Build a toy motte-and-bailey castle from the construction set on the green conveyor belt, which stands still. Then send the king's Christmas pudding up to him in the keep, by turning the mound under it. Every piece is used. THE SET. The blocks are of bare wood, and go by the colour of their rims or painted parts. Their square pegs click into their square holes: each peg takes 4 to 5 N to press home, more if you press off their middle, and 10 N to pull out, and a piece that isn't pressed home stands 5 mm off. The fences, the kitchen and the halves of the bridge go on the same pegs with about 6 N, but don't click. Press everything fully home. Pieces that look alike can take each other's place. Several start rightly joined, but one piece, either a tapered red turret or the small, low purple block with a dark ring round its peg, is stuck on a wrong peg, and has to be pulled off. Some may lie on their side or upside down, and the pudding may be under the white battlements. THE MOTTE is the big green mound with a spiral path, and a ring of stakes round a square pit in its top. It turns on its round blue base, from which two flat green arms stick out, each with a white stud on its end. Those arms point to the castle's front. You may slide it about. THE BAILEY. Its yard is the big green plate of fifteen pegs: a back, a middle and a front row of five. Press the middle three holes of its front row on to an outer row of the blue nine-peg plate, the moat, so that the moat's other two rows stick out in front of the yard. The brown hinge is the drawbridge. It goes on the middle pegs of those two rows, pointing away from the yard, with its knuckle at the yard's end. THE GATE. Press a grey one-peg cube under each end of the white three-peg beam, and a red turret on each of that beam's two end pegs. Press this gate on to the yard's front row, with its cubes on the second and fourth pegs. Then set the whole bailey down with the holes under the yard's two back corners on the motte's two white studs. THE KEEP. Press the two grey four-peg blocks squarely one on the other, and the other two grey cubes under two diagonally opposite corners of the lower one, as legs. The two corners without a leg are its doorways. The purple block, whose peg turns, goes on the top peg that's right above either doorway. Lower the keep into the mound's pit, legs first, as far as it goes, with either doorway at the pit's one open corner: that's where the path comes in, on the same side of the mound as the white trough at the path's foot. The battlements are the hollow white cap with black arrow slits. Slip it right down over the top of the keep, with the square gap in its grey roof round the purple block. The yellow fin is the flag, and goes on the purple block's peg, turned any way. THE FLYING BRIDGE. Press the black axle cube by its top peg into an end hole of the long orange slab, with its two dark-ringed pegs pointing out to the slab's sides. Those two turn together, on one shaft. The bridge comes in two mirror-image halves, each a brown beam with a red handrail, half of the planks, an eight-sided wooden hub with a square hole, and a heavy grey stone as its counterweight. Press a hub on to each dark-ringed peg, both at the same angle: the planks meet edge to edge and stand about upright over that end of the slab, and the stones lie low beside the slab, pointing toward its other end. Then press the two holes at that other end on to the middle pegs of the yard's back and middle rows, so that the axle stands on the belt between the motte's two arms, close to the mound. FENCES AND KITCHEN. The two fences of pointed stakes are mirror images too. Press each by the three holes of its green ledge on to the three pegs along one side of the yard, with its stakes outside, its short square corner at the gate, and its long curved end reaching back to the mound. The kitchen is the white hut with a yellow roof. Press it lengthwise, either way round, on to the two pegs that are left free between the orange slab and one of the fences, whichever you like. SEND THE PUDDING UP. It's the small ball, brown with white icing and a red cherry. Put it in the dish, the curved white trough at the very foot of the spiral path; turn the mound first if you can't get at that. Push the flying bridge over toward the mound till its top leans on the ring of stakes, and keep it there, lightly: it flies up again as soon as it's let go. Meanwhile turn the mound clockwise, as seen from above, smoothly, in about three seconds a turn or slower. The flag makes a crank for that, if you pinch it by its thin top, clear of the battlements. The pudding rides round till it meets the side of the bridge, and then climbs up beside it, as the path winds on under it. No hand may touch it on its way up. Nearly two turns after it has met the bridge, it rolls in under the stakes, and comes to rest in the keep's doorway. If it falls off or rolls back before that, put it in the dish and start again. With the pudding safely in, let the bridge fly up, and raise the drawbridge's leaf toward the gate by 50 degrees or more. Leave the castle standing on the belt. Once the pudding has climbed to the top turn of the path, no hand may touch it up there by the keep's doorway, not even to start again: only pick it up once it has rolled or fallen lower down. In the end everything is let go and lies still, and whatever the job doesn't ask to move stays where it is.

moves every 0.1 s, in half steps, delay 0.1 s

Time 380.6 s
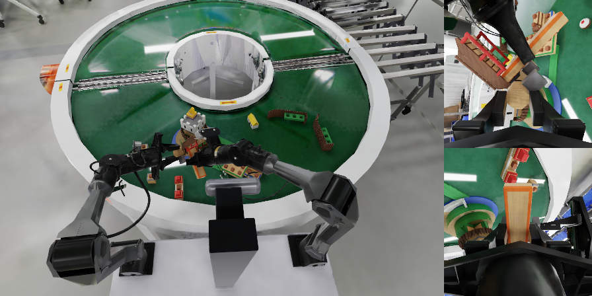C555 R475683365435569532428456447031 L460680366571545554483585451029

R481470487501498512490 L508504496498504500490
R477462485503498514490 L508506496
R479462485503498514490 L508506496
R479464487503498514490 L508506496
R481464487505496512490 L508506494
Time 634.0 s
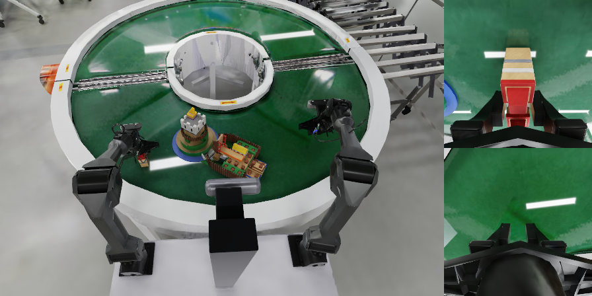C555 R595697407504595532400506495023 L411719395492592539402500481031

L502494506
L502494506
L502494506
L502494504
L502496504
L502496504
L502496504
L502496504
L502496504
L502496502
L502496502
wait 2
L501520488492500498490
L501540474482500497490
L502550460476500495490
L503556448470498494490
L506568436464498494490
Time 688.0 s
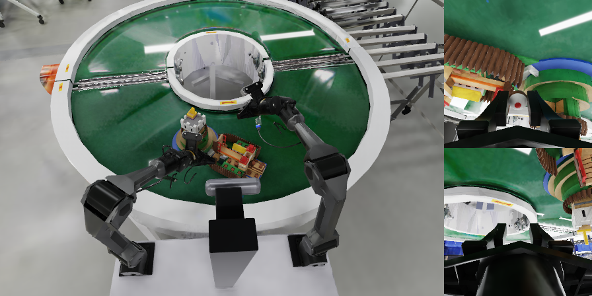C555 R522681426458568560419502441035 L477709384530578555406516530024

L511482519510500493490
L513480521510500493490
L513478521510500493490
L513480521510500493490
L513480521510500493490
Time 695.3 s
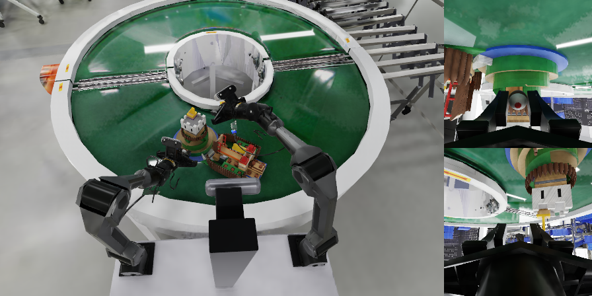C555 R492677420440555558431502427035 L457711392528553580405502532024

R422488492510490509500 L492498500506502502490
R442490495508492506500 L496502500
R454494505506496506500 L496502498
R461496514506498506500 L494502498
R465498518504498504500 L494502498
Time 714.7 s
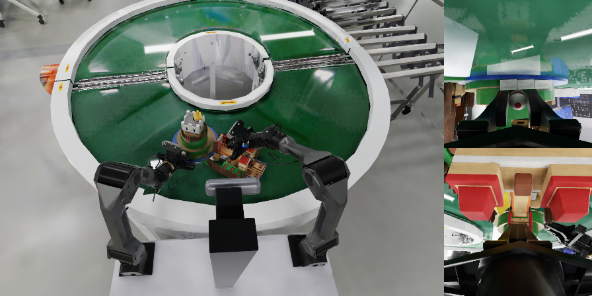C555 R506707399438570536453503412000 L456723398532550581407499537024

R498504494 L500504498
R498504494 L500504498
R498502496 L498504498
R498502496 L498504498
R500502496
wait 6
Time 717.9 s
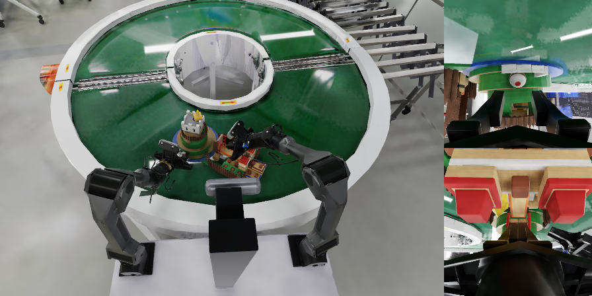C555 R506707399438570535453502412000 L454717395531550581407499537036

hold
R488512505 L500470502504500498500
R475524513 L502440504508500498500
R469530516 L502424506510500497500
R475514517 L505416510514500497500
R485498513506502500500 L509410515516500495500
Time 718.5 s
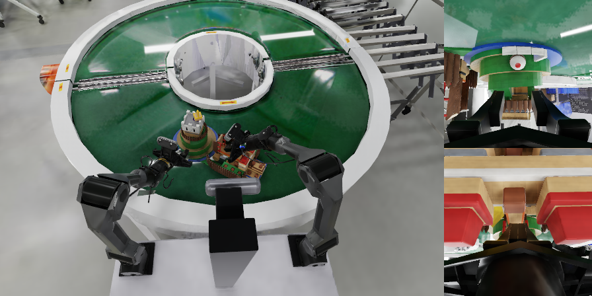C555 R503713399437571532454499411000 L454709395532547582407498537036

R491488512506502500500 L509412515514500495500
R493488510506500500500 L515412517512500495500
R494488508506500500500 L521410517510500497500
R494488508506500500500 L523414517508500496500
R494488508506500500500 L529414520502498496500
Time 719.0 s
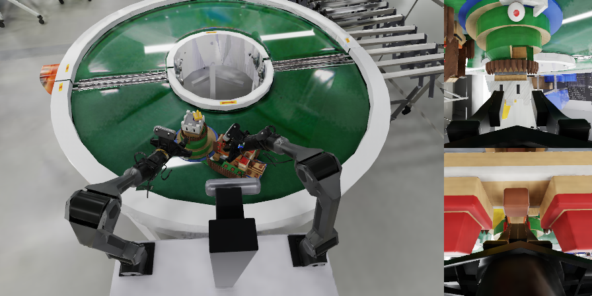C555 R502714399438571533453499412000 L456692397532539586407497536036

R494488508506500498500 L533416522496496496500
R494488508506500498500 L533420522494496498500
R496488508 L533428524490492497500
R496490508506500498500 L531438524488490497500
R496490508506500498500 L529448522486488497500
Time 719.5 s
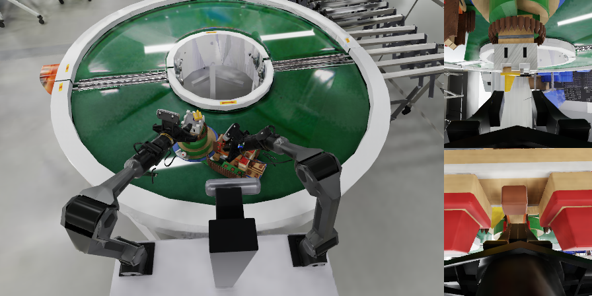C555 R502713400438571533452499412000 L461676402529542586405500532036

R496490508506500498500 L523462521488490499500
R496490508506498498500 L517480517490492501500
R496490508506498498500 L515486515490492503500
R496490506506498498500 L515488513490490501500
R498490506506498498500 L515486513492490502500
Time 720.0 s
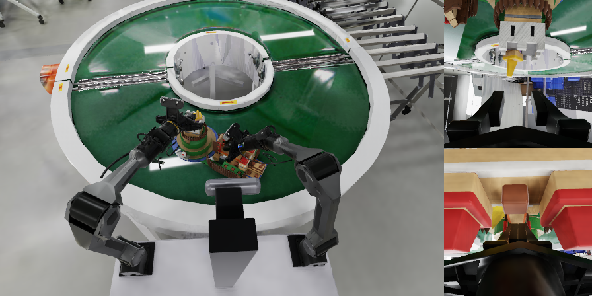C555 R502713400438571533452499412000 L464669405522548585403504523036

R498490506506498498500 L513486513492492504500
R498490506506498498500 L511486513494492504500
R498490506506498498500 L511486511494492504500
R496490506506498498500 L512488509494492504500
R498492506506500498500 L508492506496496504500
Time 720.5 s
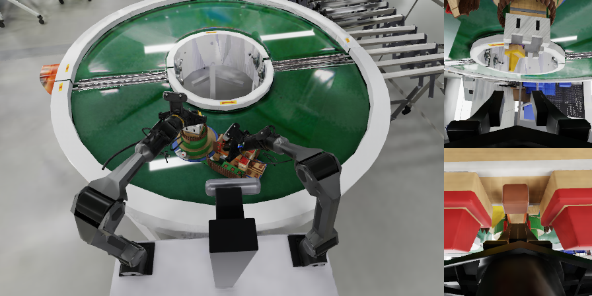C555 R502713400438571533452499412000 L466666406517552584402506517036

R498494504 L504496506
R498494502 L502498504
R498494502 L504498504
R498494502 L504498504
R498494502 L504498504
R498494502 L504498504
R498494502 L504496504
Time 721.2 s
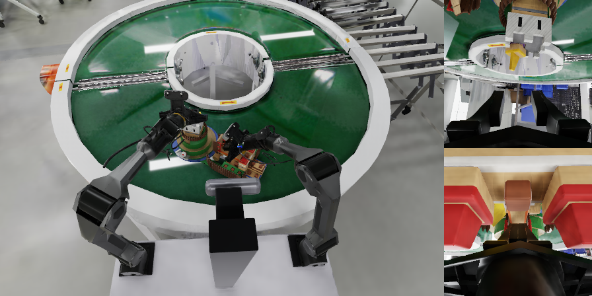C555 R502713400438571534452500412000 L466666406516553583401507515036

R498494502 L502498504
R498494502
R498494502
R498494502
R500494502
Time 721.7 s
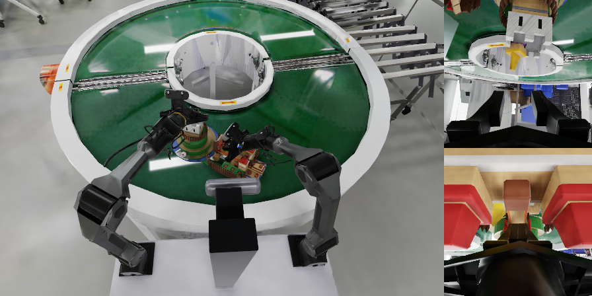C555 R502713400438571534453501412000 L466666407516554583401506515036

R500496502
R500494502
R500494502 L508502506494492504500
R500494500 L513506515486482503500
R500494502 L515512517480474503500
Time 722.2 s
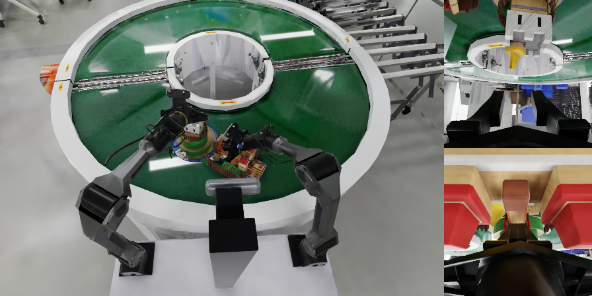C555 R502713400438571534453501412000 L467665408514555582401504514036

R500494502 L511518515478468503500
R500494500 L507522512480466503500
R500494500 L505522510482464503500
R500494502 L497522514488472501500
R500494502 L489520515492482502500
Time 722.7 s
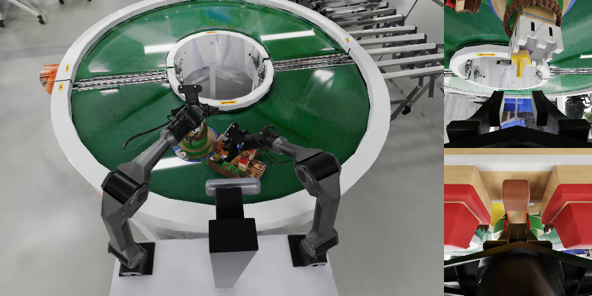C555 R502713400438571534453501412000 L472670412496567574400503492036

R500494502 L483514515496488502500
R500494502 L481508513500490502500
R500494502 L481506511500490502500
R500494502 L479504511500492502500
R500494502 L479502511500492502500
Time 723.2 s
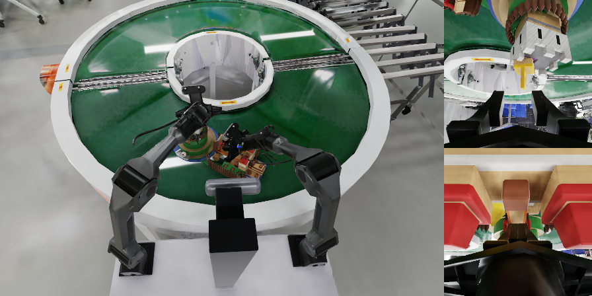C555 R502713400438571534453501412000 L473675414494568573401502489036

R500496500 L477500511500492502500
L478496507502492502500
L478492503502492502500
L478490499502494502500
L478488499502494502500
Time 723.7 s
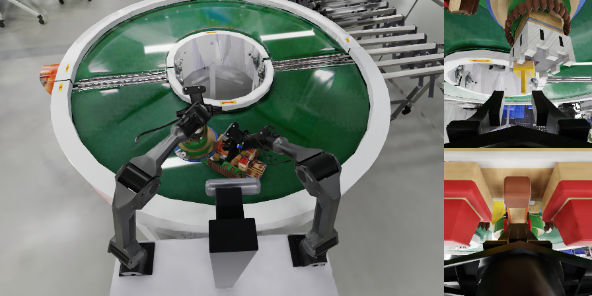C555 R502712400438571534453501412000 L473677416493569572401502488036

L478488499502494502500
L478488499502494502500
L478488499502494502500
L478488499502494502500
L482490497
L486490497
L492492496
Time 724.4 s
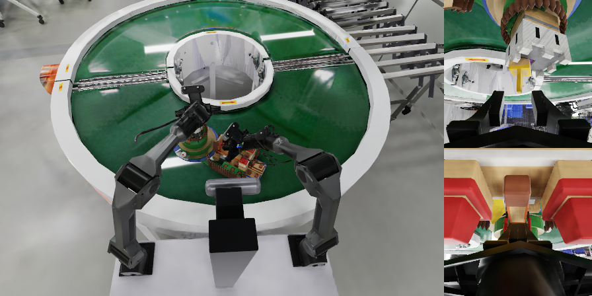C555 R502712400438570534453502412000 L472676416491568572401501486036

L494492496
L494492496
L494492496
L494492496
L496494496
L498500498
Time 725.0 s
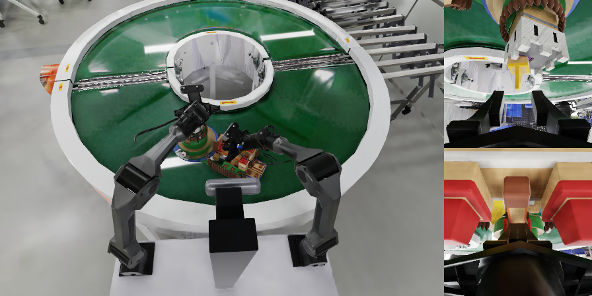C555 R502712400438571534453502412000 L471675416490568573401502486036

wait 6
L500516504498500502500
L502528508496500504500
L501534510494500504500
L501536512494500504500
L501526510
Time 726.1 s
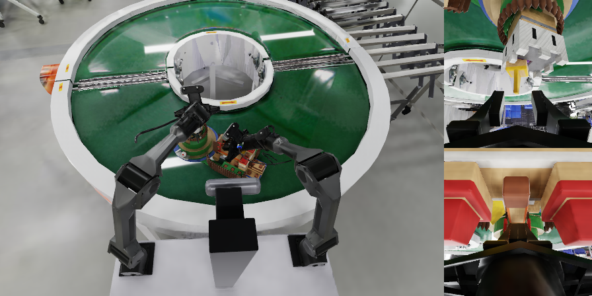C555 R502712400438570534453501412000 L471678416489569572401500485036

L503520510
L503516514
L503516516
L503514518
L505510520
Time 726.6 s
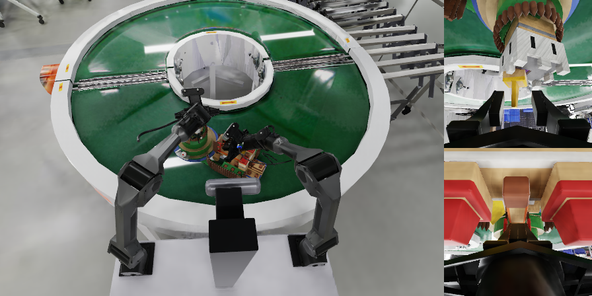C555 R502712400438570534453501412000 L470682418487570570401498484036

L505504516
L505500512
L508496508
L508496508
L508496508
L508498506
L508498506
L508498506
L508498506
L508498506
L508498506
L508498506
L506498506
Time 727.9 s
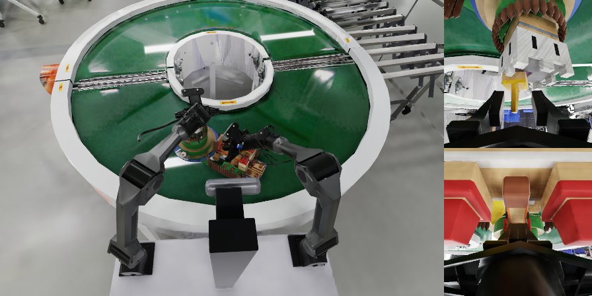C555 R502712400438570534453501412000 L470683419488570570401498484036

L504498504
hold
hold
hold
L502498500500502500464
L500500500500502500464
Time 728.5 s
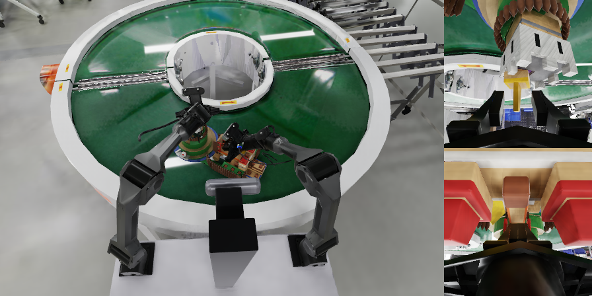C555 R502712400438570534453501412000 L470683420488570571401499485029

L500500500500500500479
hold
hold
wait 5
L504502498500514500496
L506502498500528500496
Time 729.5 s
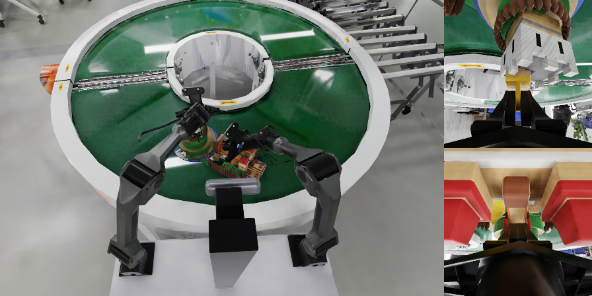C555 R502712400438570534453501412000 L470683420489570571401499486005

L508502500500538502496
L510500501500542502496
L512500501500542500496
L512500499502542500496
L512498499502542498496
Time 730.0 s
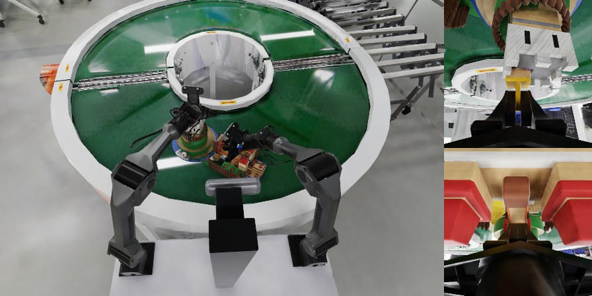C555 R502712400438570534453501412000 L471683422507570571401497513005

L512496499502544498496
L512496499502544498496
L512494499502544498496
R492496506 L512494499502542496496
R485492511 L512494497502542496496
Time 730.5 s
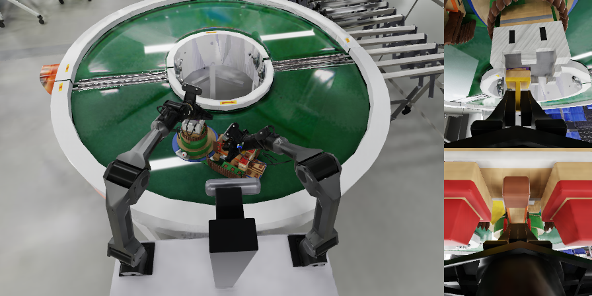C555 R501712400438570534453501412000 L472683422527571565409496542005

R477490515 L512492497500542494496
R475496517 L516490497500542494496
R475504517 L518490497500542492496
R473508518 L518488495500542492496
R471510518 L518484493500540492496
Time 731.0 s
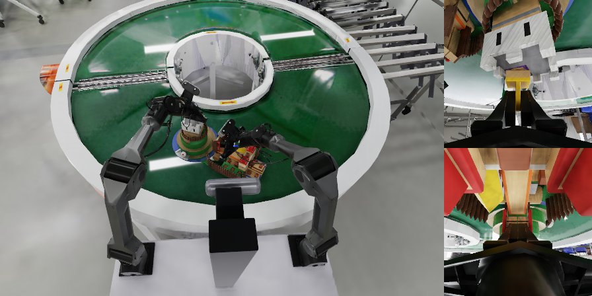C555 R497710403437570535452502412000 L473683422542572555424495565005

R471510518 L521482491501540490496
R473512516 L518484493501528488496
R475512517 L516486495499516488496
R483510511 L514486495499506486496
R485510511 L514486497499502486496
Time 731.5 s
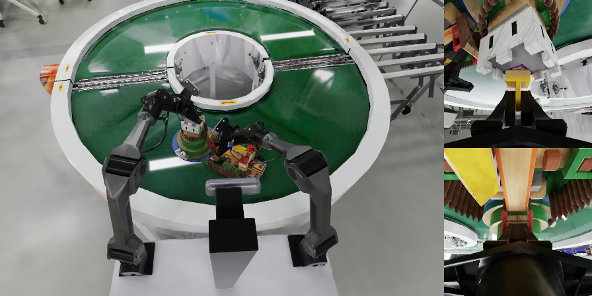C555 R491712406438570534453501412000 L474683422551573545438494579005

R485510511 L512488497499502486496
R487508509 L512488497499502486496
R489508509 L510490497499500486496
R489508509 L508492498497500486496
R491506512 L506494498497500486496
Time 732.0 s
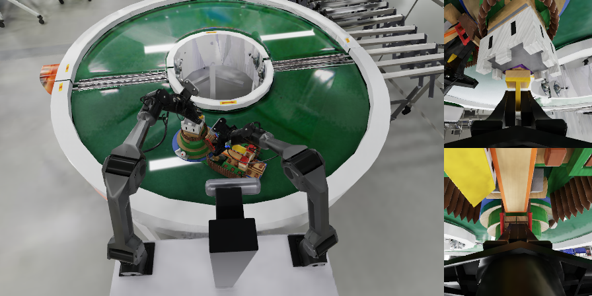C555 R489714406438571534453500412000 L474683422551573545439494579005

R493504510 L504494498499500486496
R495502510 L502498498499500486496
R497502510 L502500498497500486496
R498500508 L502498498497500488496
R498500508 L504500496497500490496
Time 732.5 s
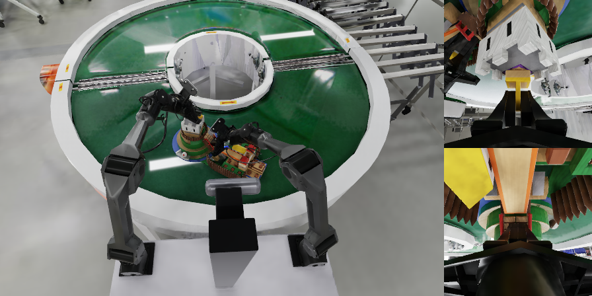C555 R488715407438571533453500412000 L473683422553572545439495579005

R500500508 L504498496497500490496
R500500508 L504498496497500490496
R500500508 L504500496497500490496
R498500508 L504498496497500490496
R500500508 L504498496497500490496
R500500508 L504498496497500490496
R500500508 L504498496497500490496
R498500508 L504498496497500490496
R498500508 L504498496499500490496
R500500508 L506500496498500492496
R500500506 L506500498
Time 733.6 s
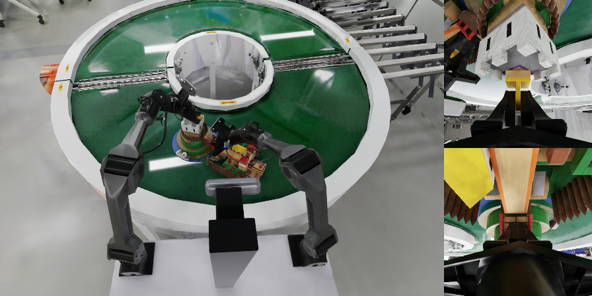C555 R488715407438571533453500412000 L473683422555571545439497579005

R498500506 L506498498
R498500508 L506498496
R500498506 L510500497
R500498506 L512500495
R498498506 L519498489
R500498506 L525500485
R500498506 L523500481
R498498506 L519500477
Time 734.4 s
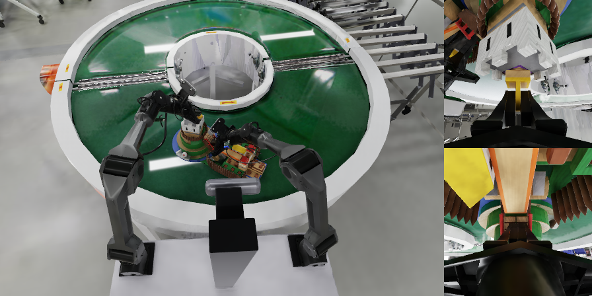C555 R488715407438571533453500412000 L473683422554570546438496578005

R498498506 L514500473
R498498506 L510502471496502498496
R498498506 L502504470494502496496
R500498506 L498504468494504496496
R500498506 L490504469492504498496
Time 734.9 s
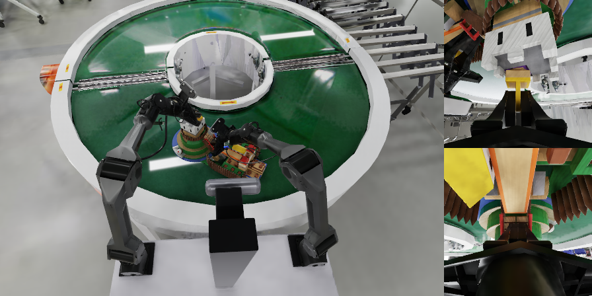C555 R488714407438571533453500412000 L473682419554569547438496578005

R500498506 L482504473494502498496
R500498506 L475504481
R500498506 L469504486
R500500504 L468504492
R500500504 L470502496
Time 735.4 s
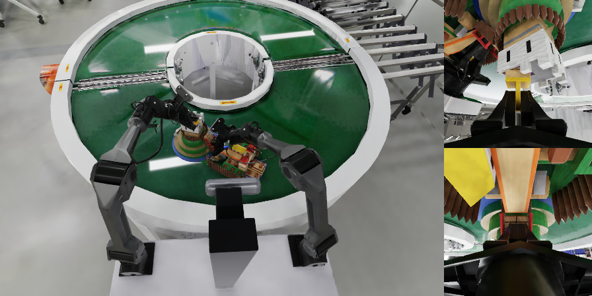C555 R488714407438571533453501412000 L470682415556570544439498579005

R500500504 L474502501
R500500504 L478500503
R500498504 L484500503
R500500504 L490500501
L492500500494502494496
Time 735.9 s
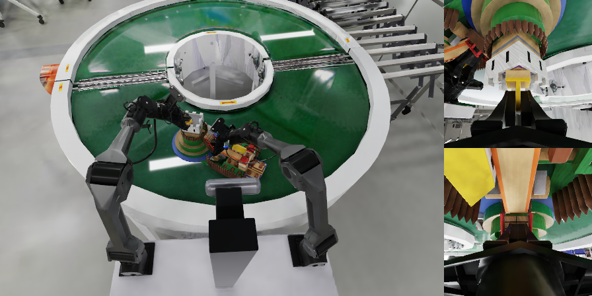C555 R488714407438571533453501412000 L463682416554570547439495579005

L490500501494502494496
L488500507494500496496
L485500513
L489500515
L491498520
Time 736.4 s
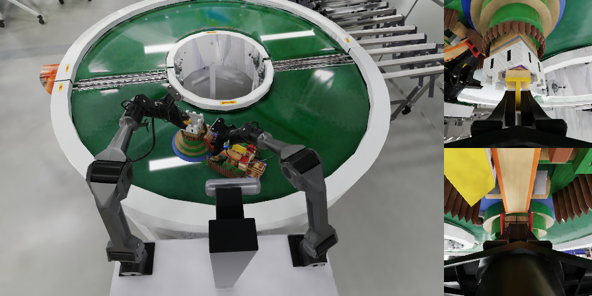C555 R488714407438571534453501412000 L462683416556570545439497580005

L495498520
L501498522
L507498520
L513498521
L519498521
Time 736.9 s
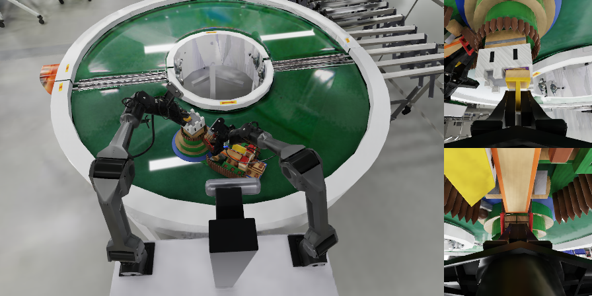C555 R488714407438571534453501412000 L462683420556570544439498579005

L525498519
L531498520
L535498518
L539498514
L543498512
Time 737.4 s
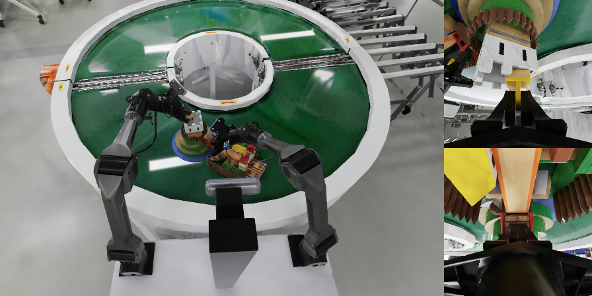C555 R488714407438571534453501412000 L464683423554571545438498579005

L543498511
L546498507
L548498503498502494496
L548498501498502494496
L550498497498502494496
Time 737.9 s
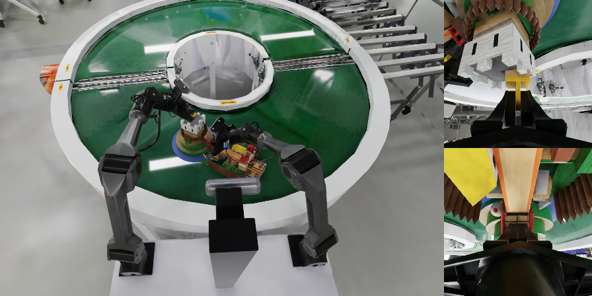C555 R488714408438571534453502412000 L467683425553571546438497578005

L550498493498502494496
L551498489498502494496
L549500485498502494496
L547500479498502494496
L545500477498502494496
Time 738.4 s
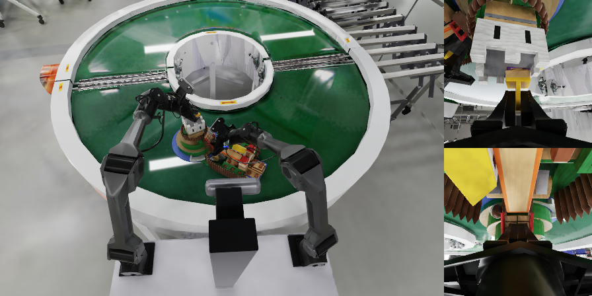C555 R488714408438571534453502412000 L471683424553571546438496578005

L538500474496502494496
L530500472496502494496
L524502469496502496496
L518502469496504496496
L512502469494504496496
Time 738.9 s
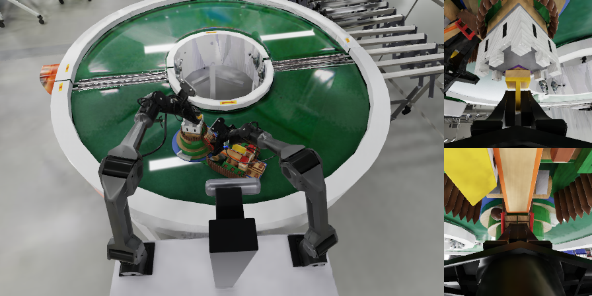C555 R488714408438571534453502412000 L473682422553570548437495578005

L504504468494504496496
L498504468494504496496
L492504471494502498496
L481504477494502498496
L475504481
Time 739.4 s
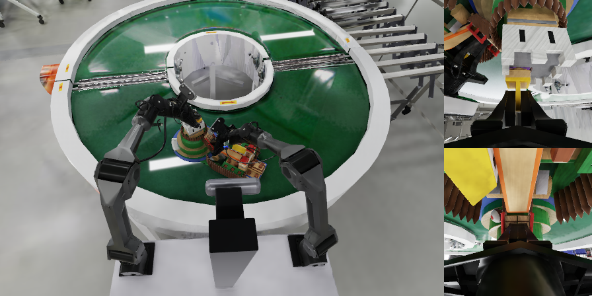C555 R488714408438571534453502412000 L473682417555570546438497579005

L469504486
L466504492
L470502496
L472502500
L476502503
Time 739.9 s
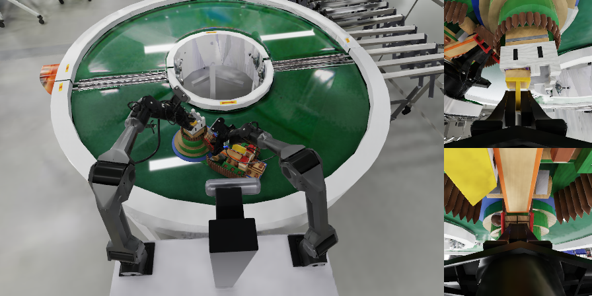C555 R488714408438571534453502412000 L467683414556571544439498580005

L480500503
L488500503
L490500501496500494496
L490500503494500494496
L488500507494500496496
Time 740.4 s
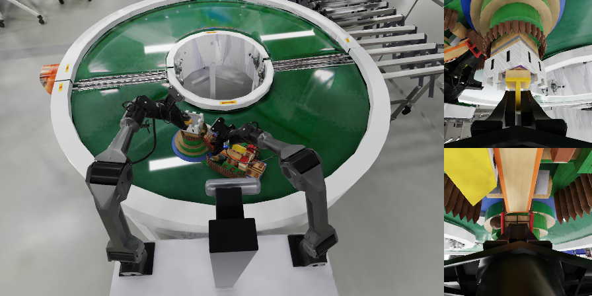C555 R488714408438571534453502412000 L462683416555570546439496579005

L487500511494500496496
L489498515
L491498516
L495498516
L501498510
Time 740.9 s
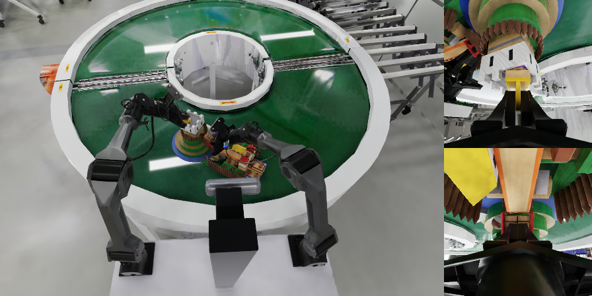C555 R488714408438571534453502412000 L461683417556570544440498580005

L508498506
L508498504
L508498504
L508498504
L508498502
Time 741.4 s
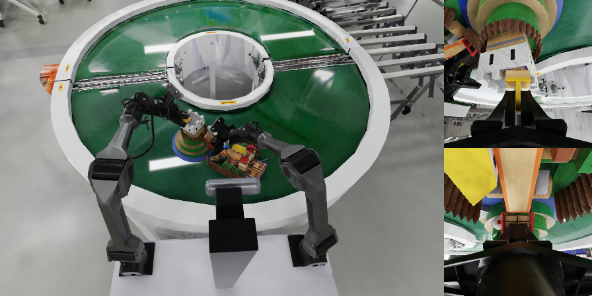C555 R488714408438571534453502412000 L461683418556570544439498579005

L506498502
L506498502
L506498502
L506498502
L506498502
L506498502
L506498502
L504498502
L504498500
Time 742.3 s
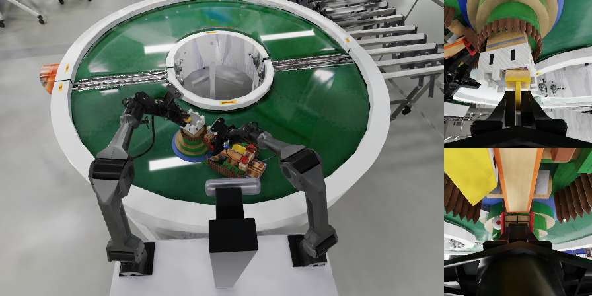C555 R488714408438571534453502412000 L462683419556570544439499579005

L504500500
L504500500
L504498500
L504500500
L504500500
L504500500
L504498500
R498500500 L504498502
